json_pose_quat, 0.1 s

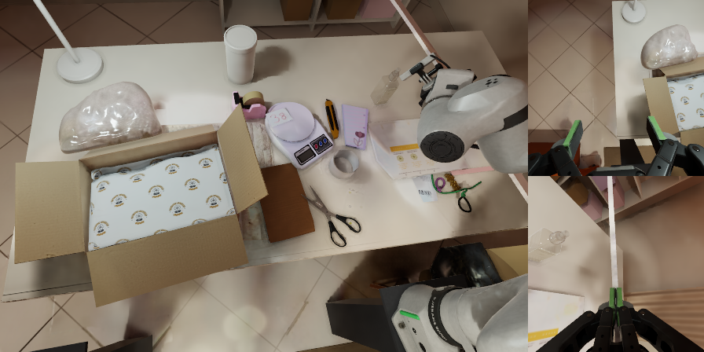R 544 -610 243, 71 -60 -37, 4 -49 87, 5. L 352 541 412, 49 1 -87, 1 -100 0, 91. Camera 109 -14 809, 37 -13 -92, -16 -98 8
{"right": {"position": [0.544, -0.610, 0.243], "rotation": [0.459, 0.800, 0.210, 0.323], "gripper": 0.005}, "left": {"position": [0.352, 0.541, 0.412], "rotation": [0.003, -0.968, -0.004, -0.251], "gripper": 0.091}}

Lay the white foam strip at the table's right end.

{"right": {"position": [0.552, -0.646, 0.237], "rotation": [0.450, 0.812, 0.213, 0.304], "gripper": 0.000}}
